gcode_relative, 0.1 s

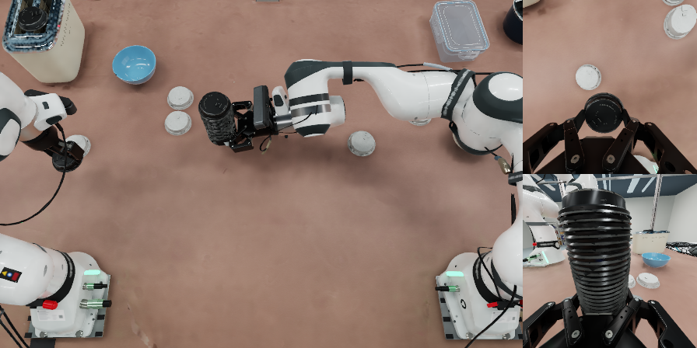R 409 151 80, -1 97 -26, 100 1 -1, 84. L 311 552 112, 0 0 -100, -26 -97 0, 77. Camera -97 15 1034, 36 1 -93, 0 -100 -1

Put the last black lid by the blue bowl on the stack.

T1 G91 G1 X0.0 Y0.0 Z0.0 A0.0 B0.0 C0.0 S73.2
T2 G91 G1 X2.8 Y-11.1 Z5.4 A0.0 B0.0 C0.0 S36.7
